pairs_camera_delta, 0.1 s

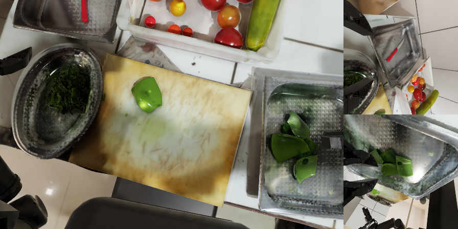R 376 60 680, -79 9 60, -58 19 -79, 31. L -367 -188 685, 50 -53 69, 80 59 -12, 103. Camera 770, 0 -19 -98

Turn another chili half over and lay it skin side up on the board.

R: position x=+5 y=+3 z=+2 rotation rx=+0.2 ry=-0.5 rz=-0.3 grip=+1
